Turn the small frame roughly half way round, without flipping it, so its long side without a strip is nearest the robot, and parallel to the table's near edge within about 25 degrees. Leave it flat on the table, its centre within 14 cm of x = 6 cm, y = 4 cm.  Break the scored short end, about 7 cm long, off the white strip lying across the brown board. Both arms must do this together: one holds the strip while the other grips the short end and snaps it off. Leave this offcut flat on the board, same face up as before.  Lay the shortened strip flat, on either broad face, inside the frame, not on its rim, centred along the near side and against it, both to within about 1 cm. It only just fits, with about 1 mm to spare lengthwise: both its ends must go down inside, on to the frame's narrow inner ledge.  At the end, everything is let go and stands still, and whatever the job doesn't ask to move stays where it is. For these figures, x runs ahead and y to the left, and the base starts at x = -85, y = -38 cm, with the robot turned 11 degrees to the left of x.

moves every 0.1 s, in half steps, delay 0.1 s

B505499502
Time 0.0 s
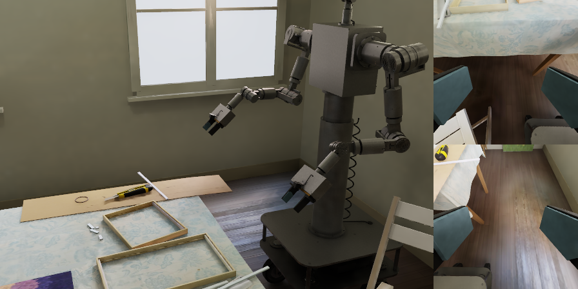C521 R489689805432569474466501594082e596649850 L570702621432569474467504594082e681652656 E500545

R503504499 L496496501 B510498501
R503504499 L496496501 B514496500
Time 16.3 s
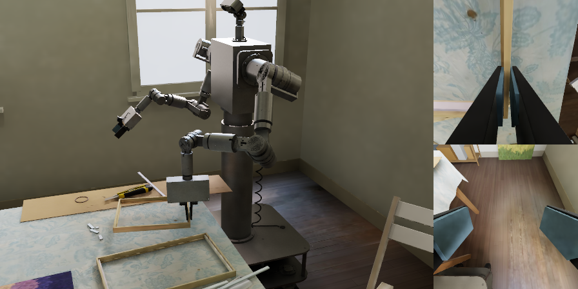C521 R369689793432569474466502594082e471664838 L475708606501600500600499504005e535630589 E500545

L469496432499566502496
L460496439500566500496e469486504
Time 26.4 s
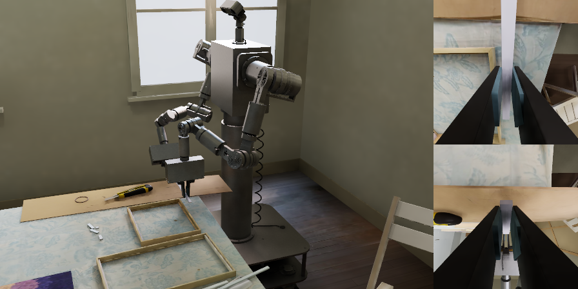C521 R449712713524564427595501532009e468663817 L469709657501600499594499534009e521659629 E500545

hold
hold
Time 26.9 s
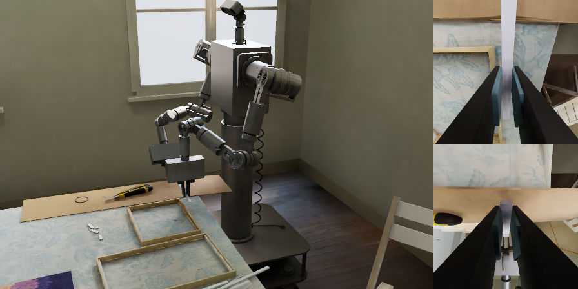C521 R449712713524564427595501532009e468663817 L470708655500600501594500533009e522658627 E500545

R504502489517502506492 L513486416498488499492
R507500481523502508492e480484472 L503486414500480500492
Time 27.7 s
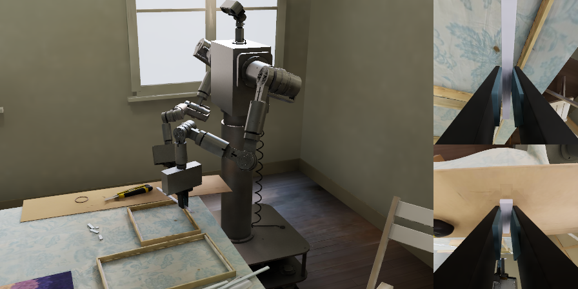C521 R452714707514585449596500527009e464656802 L469703620502600500577499563009e527652612 E500545

R497512501 L490494450499480502492
R497506501 L496496475500490500492
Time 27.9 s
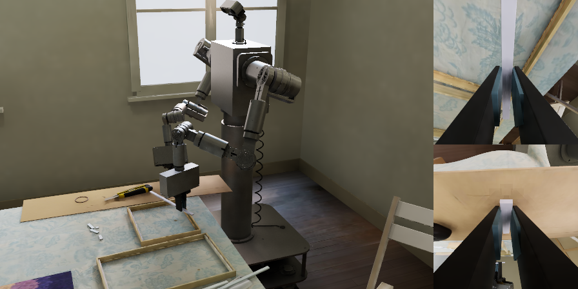C521 R452716707513586450596501527009e462655802 L467702614501600500571500570009e526650610 E500545

L498498493
hold
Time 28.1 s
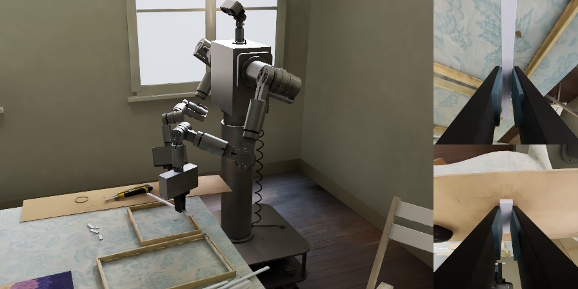C521 R451716707513586450596501527009e462655802 L467702612501600499569500572009e526650609 E500545

hold
hold
R500502500500500500522 L498524499
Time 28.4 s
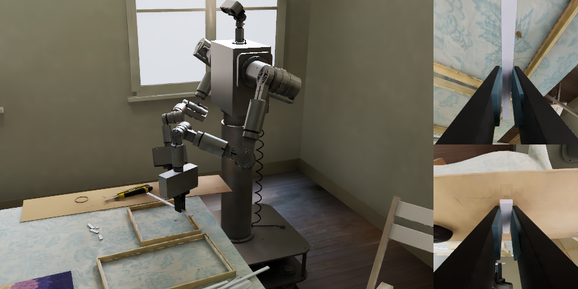C521 R451716707513586450596501527009e462655802 L467702612501600500569500572009e526650609 E500545

R500502500500500500522 L496546499
R498486506500500500511 L498552499503500499492
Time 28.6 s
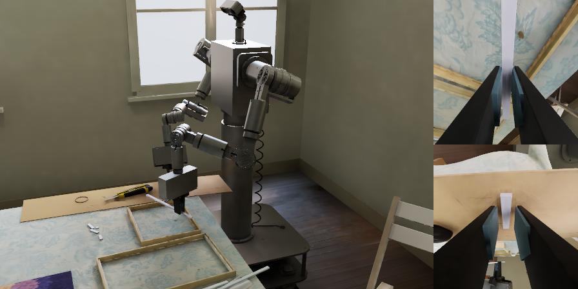C521 R451716707513586450596501527024e462655802 L466705612501600500569500572009e526650609 E500545

R496472511e472494518 L497554501
R490462533e463498538 L500544500
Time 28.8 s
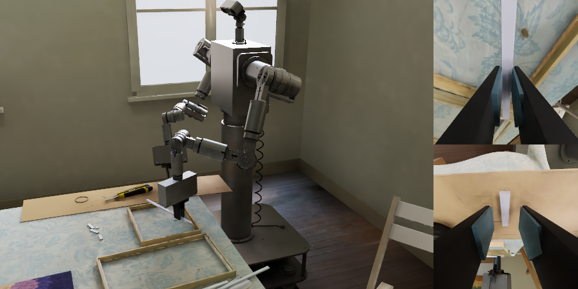C521 R451713708514586450596500527030e460655805 L465712611501600501569499572009e527651611 E500545

R482454555 L502532501
R478456567 L511520500500516500492
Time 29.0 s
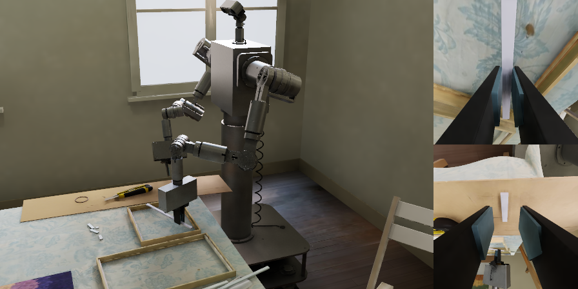C521 R450708714513586450596501527030e456655810 L466716611501600501569499572009e528652611 E500545

R478460575 L519510500500530500492
R480470563 L519506500498528499492
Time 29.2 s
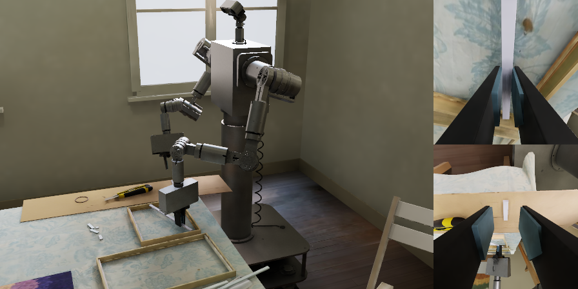C521 R448704720513586450596501527030e454656815 L467717612501600501575499566009e529652611 E500545

R484478552 L518502502500524500492
R491488526 L516502502500522500492
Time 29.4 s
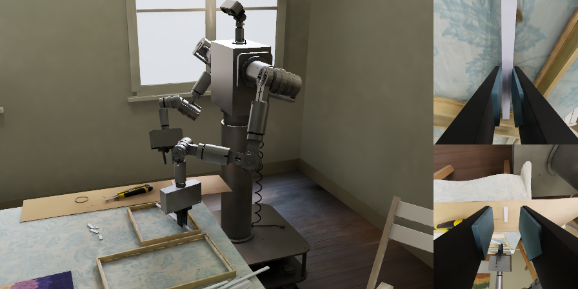C521 R446701727513586450596501527030e453656820 L469717612501600500582499558009e531652609 E500545

R496498505 L513502500498520499492
L512502502500518500492
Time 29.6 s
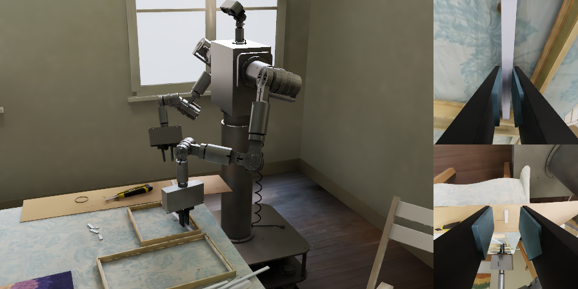C521 R445700729513586450596501527030e452656822 L470717612501600500586499551009e533652608 E500545

L514502503500518500492
L514504503500518500492
